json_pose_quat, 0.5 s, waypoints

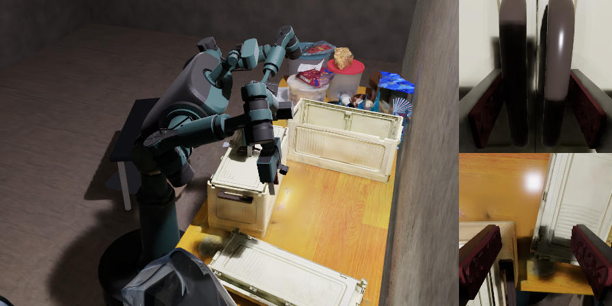R 529 -216 327, 17 -3 -99, -18 -98 0, 47. L 430 122 235, 0 0 -100, -16 -99 0, 37. Base. Head 0 75. Camera 518 -1413 1272, -9 82 -56, 99 11 0
{"right": {"position": [0.529, -0.216, 0.327], "rotation": [0.006, 0.992, -0.088, 0.086], "gripper": 0.047}, "left": {"position": [0.430, 0.122, 0.235], "rotation": [0.001, -0.997, 0.081, -0.001], "gripper": 0.037}, "base": [0.000, 0.000, 0.000], "head": [0.000, 1.309]}

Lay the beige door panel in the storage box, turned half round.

{"right": {"rotation": [0.006, 0.992, -0.089, 0.086], "gripper": 0.048}, "left": {"position": [0.432, 0.122, 0.107], "rotation": [0.002, -0.997, 0.082, 0.000], "gripper": 0.000}, "head": [-0.001, 1.310]}
